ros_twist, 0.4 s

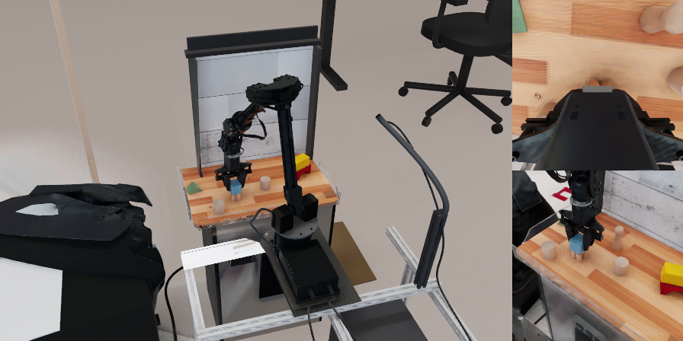R 263 71 46, 0 0 -100, 9 -100 0, 30. Camera -748 310 839, 78 -23 -59, -28 -96 0

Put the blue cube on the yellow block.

twist: {linear: {x: 0.003, y: -0.049, z: 0.074}, angular: {x: 0.00, y: 0.07, z: -0.54}}
gripper: {position: 0.019}
